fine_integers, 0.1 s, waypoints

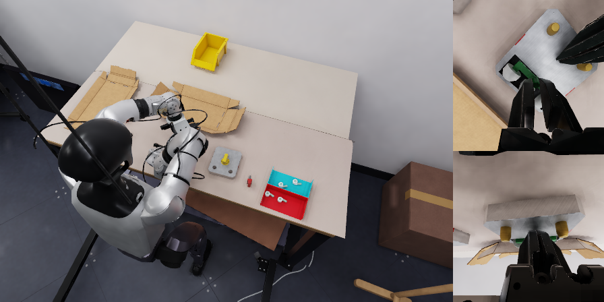R 273 11 31, 67 3 -74, 1 100 5, 0. L 321 14 46, -17 -20 -96, -79 61 2, 8. Camera -145 -360 937, 46 19 -86, 38 -92 0
27348,1118,3087,320,24099,589,0,32136,1351,4552,12818,-25929,1502,830

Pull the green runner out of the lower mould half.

25846,524,1560,-76,24736,235,0,32210,1541,7156,12803,-25957,1576,0
